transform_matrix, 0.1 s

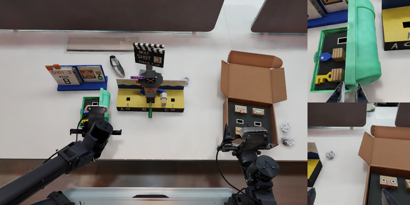R 255 -300 196, 98 3 -21, 3 -100 -2, 71. L 300 196 132, 77 13 -62, 3 -99 -17, 10. Camera -2 -3 876, 46 -1 -89, 0 -100 1
right matrix: 0.211 0.030 0.977 0.255 -0.015 -0.999 0.033 -0.300 0.977 -0.022 -0.211 0.196; gripper: 0.071
left matrix: 0.634 0.027 0.773 0.300 -0.114 -0.985 0.127 0.196 0.765 -0.168 -0.622 0.132; gripper: 0.010

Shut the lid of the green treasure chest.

right matrix: 0.211 0.028 0.977 0.255 -0.015 -0.999 0.032 -0.300 0.977 -0.021 -0.211 0.197; gripper: 0.072
left matrix: 0.632 -0.026 0.774 0.302 0.140 -0.979 -0.147 0.208 0.762 0.201 -0.615 0.136; gripper: 0.006
